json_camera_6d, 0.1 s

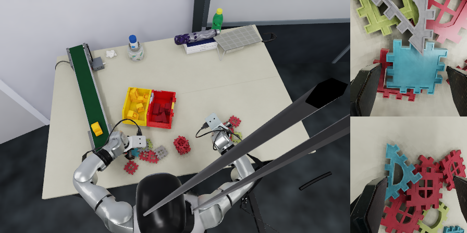R 209 51 1035, 15 -21 97, 77 -59 -25, 62. L -189 154 1023, 19 42 89, 12 89 -44, 62. Camera 1004, -1 -44 -90
{"right": {"position": [0.209, 0.051, 1.035], "rotation": [-0.625, -0.777, -0.076, 0.766, -0.592, -0.249], "gripper": 0.062}, "left": {"position": [-0.189, 0.154, 1.023], "rotation": [0.975, -0.186, -0.118, 0.117, 0.890, -0.441], "gripper": 0.062}}

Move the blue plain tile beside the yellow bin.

{"right": {"position": [0.208, 0.052, 1.037], "rotation": [-0.606, -0.790, -0.094, 0.785, -0.574, -0.232], "gripper": 0.053}, "left": {"position": [-0.190, 0.154, 1.023], "rotation": [0.975, -0.187, -0.118, 0.116, 0.887, -0.447], "gripper": 0.028}}
